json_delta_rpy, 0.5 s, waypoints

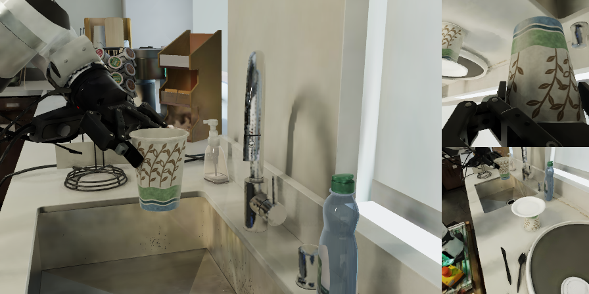R 459 198 225, 53 -59 -61, 73 68 -3, 78. Camera 337 -516 416, 29 93 -24, 95 -30 0

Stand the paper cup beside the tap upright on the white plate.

{"arm": {"position": {"x": -8.8, "y": -76.2, "z": 5.9}, "rotation": {"roll": 1.6, "pitch": -1.0, "yaw": -5.4}, "grip": 0.89}}
